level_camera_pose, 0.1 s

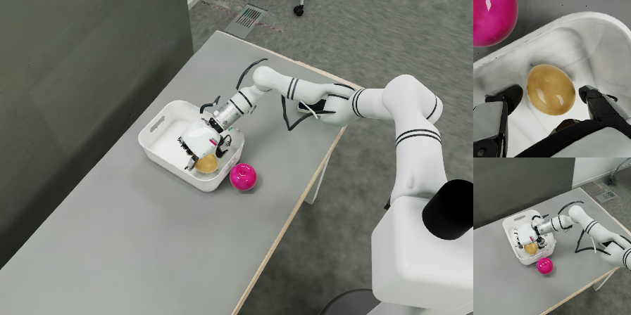R -101 1100 674, -16 98 10, -85 -9 -52, 78, tips 38 19 148, 37 123 157, 9 70 85, -9 71 80, -29 73 76. Camera 1143, 0 85 53, 100 0 0
R475775419484598510415491448078t500500500i500500500m500500500r500500500l500500500

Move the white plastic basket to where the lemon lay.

R475775419484598511415492448084
